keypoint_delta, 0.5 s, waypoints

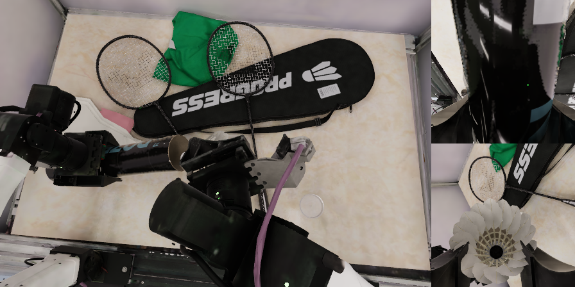R -19 449 103, -2 58 81, 48 72 -50, 45. L -230 608 113, 15 99 -1, 2 1 100, 62. Camera 776, -1 97 26, 100 1 0

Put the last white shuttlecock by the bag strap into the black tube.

R475519504505504497501496501 L500500500499500459501500541
